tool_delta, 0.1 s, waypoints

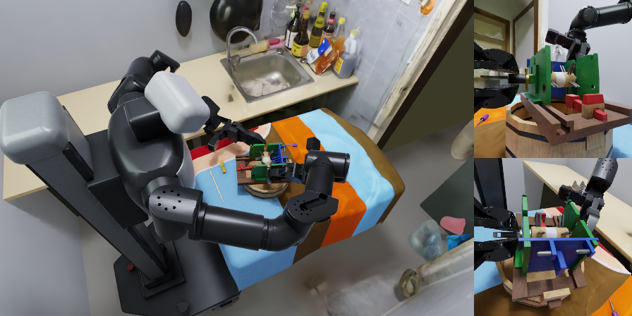R 126 1002 614, -63 69 36, 74 67 4, 11. L 109 1006 777, 88 0 -47, 1 100 1, 18. Camera 1146, 0 82 57, 100 0 0

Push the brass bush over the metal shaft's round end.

R500500500500500500489 L502500501500501500482
